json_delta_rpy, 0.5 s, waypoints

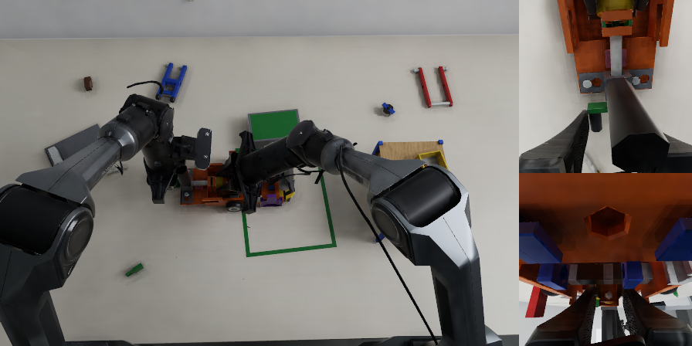R 345 66 36, -1 71 -71, -100 -1 -1, 30. L 356 177 49, -1 5 -100, -100 2 1, 40. Camera 3 3 850, 41 -1 -91, -2 -100 0

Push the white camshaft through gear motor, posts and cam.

{"right": {"position": {"x": -0.3, "y": 0.6, "z": 0.7}, "rotation": {"roll": 0.1, "pitch": 0.2, "yaw": 0.2}, "grip": 0.00}, "left": {"position": {"x": -0.6, "y": -0.5, "z": 23.6}, "rotation": {"roll": 0.0, "pitch": 0.1, "yaw": 0.1}, "grip": 0.53}}
